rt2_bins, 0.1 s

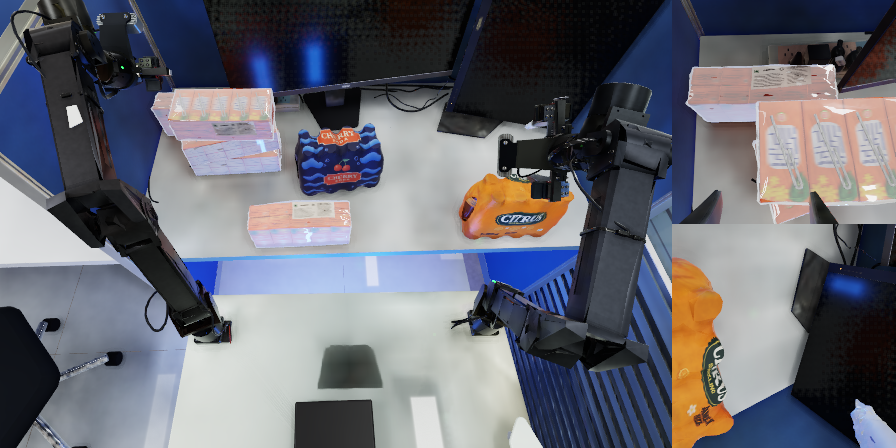R 251 -353 298, 64 -2 -77, 77 5 64, 88. L 439 400 315, 67 -9 -73, -7 -100 6, 42. Camera -181 38 828, 47 -2 -88, -3 -100 1

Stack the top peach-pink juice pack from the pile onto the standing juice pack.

0 128 129 129 128 126 128 0 146 125 115 130 132 130 132
